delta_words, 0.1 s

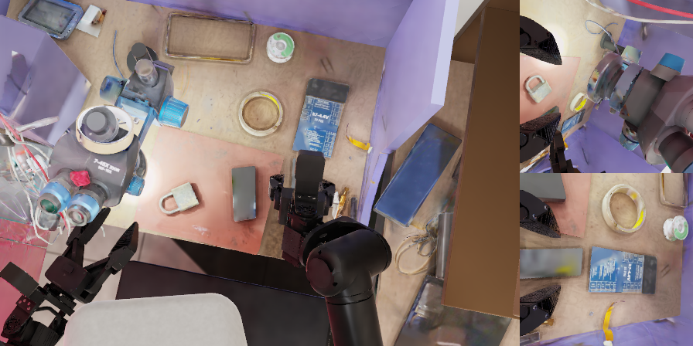R 83 1238 196, 7 85 52, 99 0 -12, 69. L -252 1135 110, 54 20 82, 79 -46 -41, 70. Camera 1254, 0 99 17, 100 0 0

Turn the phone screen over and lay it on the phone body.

R down 7 away 5 tipaway 0 close 3 L right 0 open 1
